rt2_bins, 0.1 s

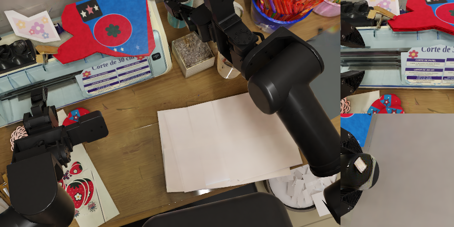R 568 -134 248, 87 24 -42, 26 -97 0, 54. L 435 228 153, 64 0 -77, -77 1 -64, 40. Camera 150 23 1172, 16 -5 -98, -31 -95 0

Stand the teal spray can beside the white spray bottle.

0 127 129 123 128 130 128 222 128 128 128 128 128 128 157
